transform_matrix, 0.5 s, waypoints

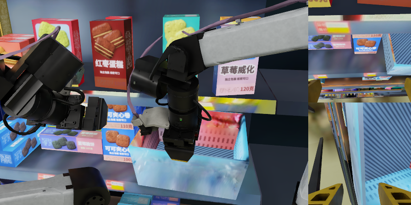R 157 30 142, 36 0 -93, 93 -9 36, 39. L 107 250 228, 85 -5 -53, -3 -100 4, 94. Camera -406 -3 479, 91 16 -38, 17 -99 -1
right matrix: 0.087 0.929 0.360 0.157 0.996 -0.092 -0.002 0.030 0.031 0.359 -0.933 0.142; gripper: 0.039
left matrix: 0.531 -0.030 0.847 0.107 0.019 -0.999 -0.047 0.250 0.847 0.041 -0.530 0.228; gripper: 0.094

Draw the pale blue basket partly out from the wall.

right matrix: 0.075 0.937 0.341 0.157 0.997 -0.066 -0.038 0.025 -0.013 0.343 -0.939 0.132; gripper: 0.038
